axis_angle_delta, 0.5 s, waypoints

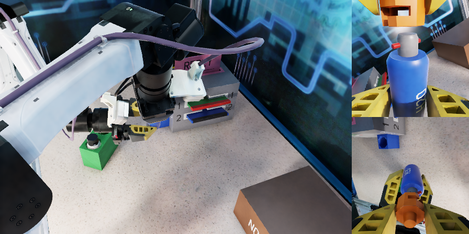R 320 -70 258, 14 45 -88, -7 -89 -46, 26. L 330 -33 182, 93 -38 0, -33 -82 -47, 34. Camera 160 -514 658, 32 67 -67, 91 -41 3

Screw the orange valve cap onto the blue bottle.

right position: -0.3 -0.3 -0.2; rotation: -0.45 -0.84 -0.30 0.5; gripper: 0.0
left gripper: 0.0
